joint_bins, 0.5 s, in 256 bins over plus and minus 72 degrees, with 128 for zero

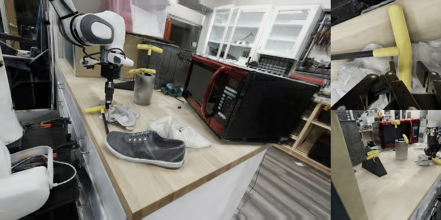R joints 5 -12 -7 -161 -18 144 32, 353 -34 35, -7 -15 -99, 34 93 -16, 36. Camera 129 -654 313, 61 70 -38, 79 -59 19

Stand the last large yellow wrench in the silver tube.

128 129 128 128 128 129 128 93
